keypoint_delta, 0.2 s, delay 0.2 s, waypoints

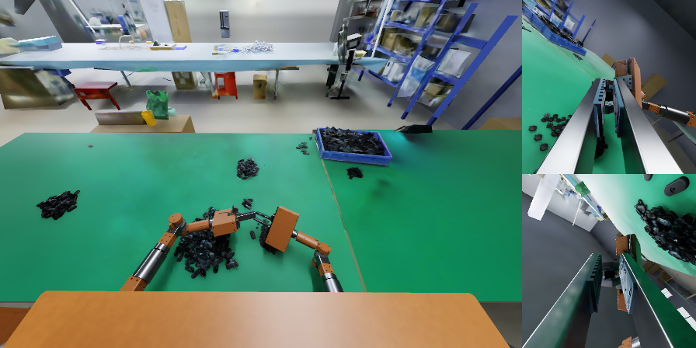R -10 682 397, -88 -1 47, -35 69 -64, 17. L -35 668 397, 97 -2 23, 17 -61 -77, 7. Base. Camera 835, 0 72 69, 100 0 0

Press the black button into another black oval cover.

R513497500499509503500520495 L490491499499519507498514500 B500500500
